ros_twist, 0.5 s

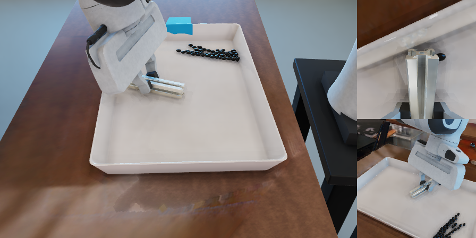R 376 -21 21, -39 11 -91, -26 -96 0, 20. Camera 291 523 398, 5 -76 -65, -100 -7 1

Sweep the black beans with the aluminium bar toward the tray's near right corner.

twist: {linear: {x: -0.020, y: -0.070, z: 0.011}, angular: {x: -0.03, y: -0.05, z: -0.64}}
gripper: {position: 0.000}
